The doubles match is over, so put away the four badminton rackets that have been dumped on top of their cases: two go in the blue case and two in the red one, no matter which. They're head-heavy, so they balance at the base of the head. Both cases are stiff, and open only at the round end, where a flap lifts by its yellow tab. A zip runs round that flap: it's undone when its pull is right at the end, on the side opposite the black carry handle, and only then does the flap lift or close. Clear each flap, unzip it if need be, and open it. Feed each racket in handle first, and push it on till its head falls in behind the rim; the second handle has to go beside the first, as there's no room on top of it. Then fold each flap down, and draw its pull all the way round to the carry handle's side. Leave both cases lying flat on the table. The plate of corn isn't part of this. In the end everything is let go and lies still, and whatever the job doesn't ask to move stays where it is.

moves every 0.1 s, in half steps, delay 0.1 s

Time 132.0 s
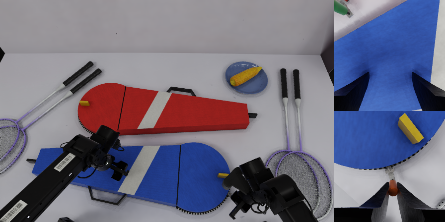C559 R559706294485598514571501570013 L450705314506599513591500459069

R520510563499494498490 L500522504
R512510565 L500522504
R507510567 L500522504
R498508569 L500522504
R491508568 L499522503
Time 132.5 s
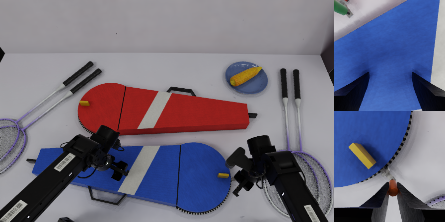C559 R562706310486598514570500571013 L450705314506599513591500459069

R482510567 L500522504
R475508566 L500522504
R467510563 L500522504
R462510561 L500522504
R456510557 L500522504
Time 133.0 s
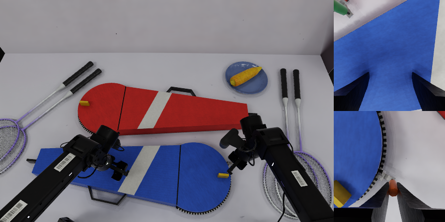C559 R558706326487598514570499571013 L450705314506599513591500459069

R450510554 L500522504
R445510547 L500522504
R439510541 L500522504
R434510534 L500522504
R430510530495498502490 L500522504
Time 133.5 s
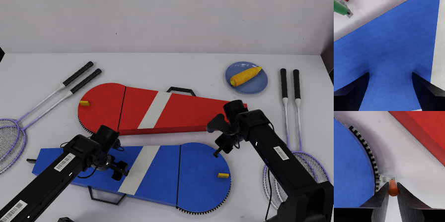C559 R549706338487598515570498571013 L450705314506599513591500459069

R426510521495498502490 L500522504
R423510515493498503490 L500522504
R422512507493498503490 L500522504
R421512501493498503490 L500522504
R426512492493498503490 L499522503
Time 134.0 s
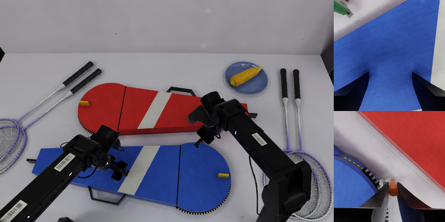C559 R532706347487598517570497571013 L450705314506599513591500459069

R432512487493498503490 L500522504
R446512483490498502490 L500522504
R455512479490498502490 L500522504
R464512479493498503490 L500522504
R469512479493498503490 L500522504
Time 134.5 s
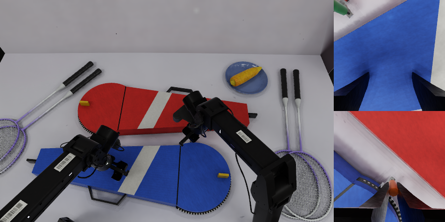C559 R521706348486597518571497571013 L450705314506599513591500459069

R475512479490498502490 L500522504
R477512480490498502490 L500522504
R479512479490498502490 L500522504
R477512478492496502490 L500522504
R475512479492496502490 L500522504
